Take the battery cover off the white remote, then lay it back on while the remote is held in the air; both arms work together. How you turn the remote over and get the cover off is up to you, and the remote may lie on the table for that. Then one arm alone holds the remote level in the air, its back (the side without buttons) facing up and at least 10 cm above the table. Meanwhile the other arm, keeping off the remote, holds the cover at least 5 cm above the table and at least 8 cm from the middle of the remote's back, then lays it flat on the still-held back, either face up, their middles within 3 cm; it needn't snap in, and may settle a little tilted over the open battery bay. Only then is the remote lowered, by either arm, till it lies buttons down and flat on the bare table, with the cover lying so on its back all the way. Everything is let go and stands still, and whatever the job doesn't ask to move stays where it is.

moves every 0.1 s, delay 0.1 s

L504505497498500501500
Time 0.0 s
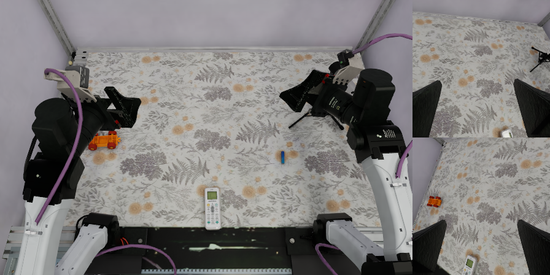C561 R555663373449532580579553529085 L452653362530518594592469476085

L508509495497500502500
L515520489493499504500
L520528485491497505500
L515528486491495505500
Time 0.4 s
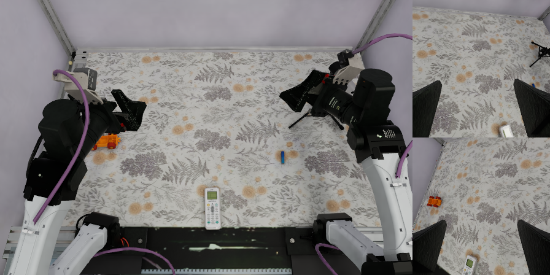C561 R555663373449532580579553529085 L458657359533524591592471474085

L511530486491492506495
L507530487491490506495
L511533486490490506500
L514536485489491507500
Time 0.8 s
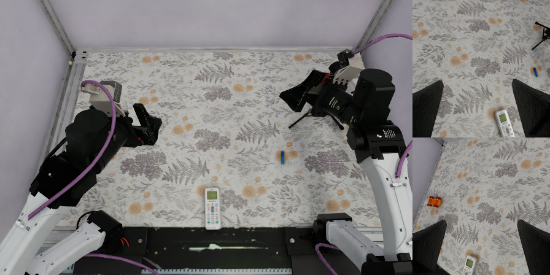C561 R555663373449532580579553529085 L467667352532536588594474476081

L513537487488489508500
L511535488489489508500
L510535487489489507500
L510533486490489506500
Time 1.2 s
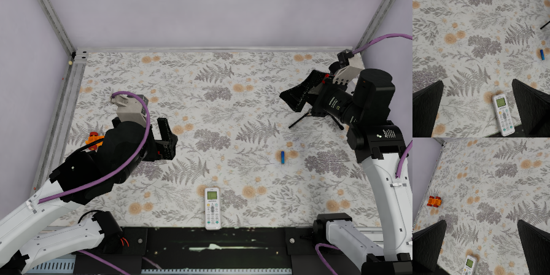C561 R555663373449532580579553529085 L474677348526548584596479482081

L510530485491490505500
L512531484491491506494
L513531484491491506494
L512527485492492505500
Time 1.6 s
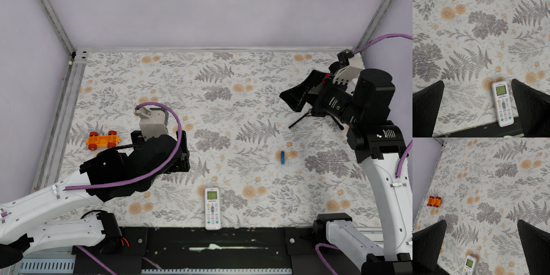C561 R555663373449532580579553529085 L482690342518561577598486488076

L514526485492492505500
L515524485492492504500
L516522485493493504500
L519520484493493503500
